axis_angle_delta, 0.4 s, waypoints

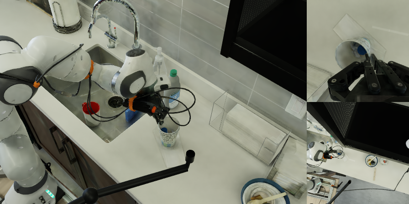R 486 -237 120, 4 -31 -95, -12 94 -31, 7. Camera -153 -737 1203, 49 42 -76, 64 -77 0

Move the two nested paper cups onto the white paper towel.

position: 0.2 -0.6 0.1; rotation: -0.84 -0.10 -0.53 2.0; gripper: 2.2
